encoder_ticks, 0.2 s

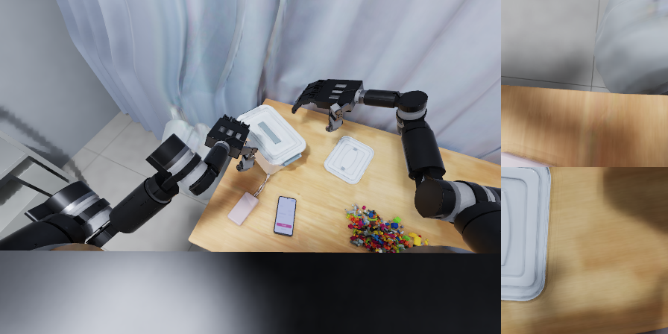R joints 148 -81 -85 -31 64 63 -94, 722 -298 239, -30 62 -73, 92 -1 -39, 117, tips -37 84 168, 70 210 227, 67 238 202, 63 257 170. L joints 39 97 140 85 9 -73 151, 536 60 243, 10 -68 -73, -73 -55 41, 117, tips -34 -91 164, 54 -218 212, 49 -245 186, 47 -262 154. Torso joints 28. Base. Camera 114 1 914, 50 1 -86, 1 -100 0
3731,1126,1077,1691,2777,2770,981,117,-37,84,168,70,210,227,67,238,202,63,257,170,2488,3151,3638,3010,2148,1218,3770,117,-34,-91,164,54,-218,212,49,-245,186,47,-262,154,28,0,0,2048

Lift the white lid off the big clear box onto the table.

3731,1126,1078,1686,2773,2773,987,117,-37,84,168,69,210,227,66,238,202,63,257,170,2485,3152,3637,3012,2147,1213,3772,117,-34,-91,164,54,-218,212,49,-245,186,46,-262,154,23,0,0,2048
